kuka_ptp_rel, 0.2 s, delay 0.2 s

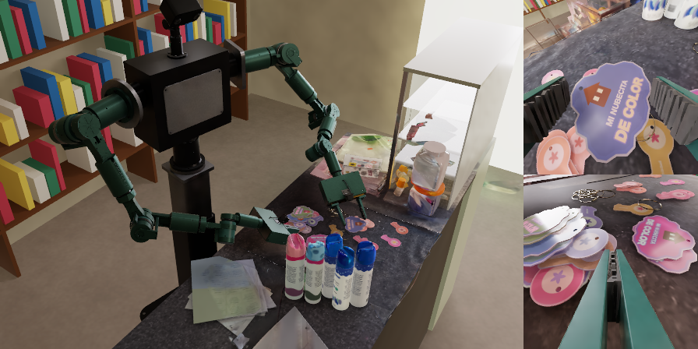R joints -66 94 48 -56 56 25 -50, 419 144 27, 26 82 -51, 95 -30 0, 0. L joints 68 57 -38 -95 8 46 -53, 558 303 78, 76 -30 -58, -43 -90 -11, 73. Torso joints 213. Base. Camera 1413 -944 1281, -60 56 -56, 68 73 0

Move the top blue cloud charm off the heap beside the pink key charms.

L: PTP_REL {A1 -3.85, A2 4.12, A3 -5.21, A4 8.34, A5 -7.06, A6 -1.20, A7 11.77}
L: GRIP(69.6)
